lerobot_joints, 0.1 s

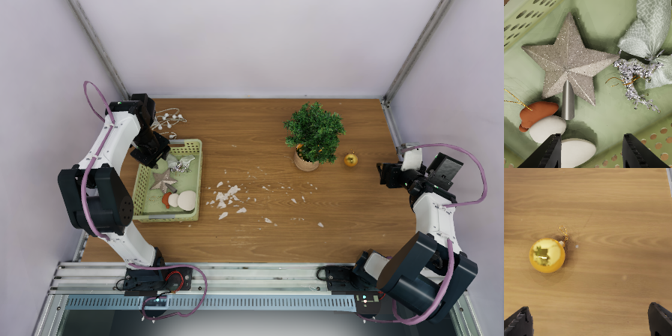R joints -35 68 40 -16 -32 -26, 312 -417 142, 80 7 -60, 8 -100 -1, 63. L joints 3 101 88 -74 -1 -53, 334 324 130, 4 2 -100, 83 -56 3, 34. Camera -112 19 849, 51 0 -86, 0 -100 0
{"right_j1.pos": -35.4, "right_j2.pos": 67.6, "right_j3.pos": 39.5, "right_j4.pos": -16.2, "right_j5.pos": -31.5, "right_j6.pos": -25.6, "right_grip.pos": 71, "left_j1.pos": 2.6, "left_j2.pos": 101.2, "left_j3.pos": 88.1, "left_j4.pos": -74.2, "left_j5.pos": -1.2, "left_j6.pos": -53.0, "left_grip.pos": 38}

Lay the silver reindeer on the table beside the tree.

{"right_j1.pos": -35.9, "right_j2.pos": 67.4, "right_j3.pos": 37.4, "right_j4.pos": -14.1, "right_j5.pos": -32.5, "right_j6.pos": -26.6, "right_grip.pos": 72, "left_j1.pos": -1.1, "left_j2.pos": 106.6, "left_j3.pos": 93.0, "left_j4.pos": -76.0, "left_j5.pos": -4.3, "left_j6.pos": -72.7, "left_grip.pos": 38}
